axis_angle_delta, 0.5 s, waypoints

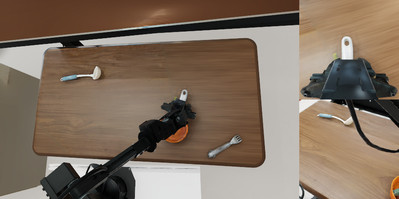R 262 -220 28, 45 -16 -88, -33 -94 1, 32. Camera 147 -254 711, 19 19 -96, 2 -98 -19

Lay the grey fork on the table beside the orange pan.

position: -0.2 -0.9 4.2; rotation: 0.34 0.70 -0.63 12.6; gripper: 3.4
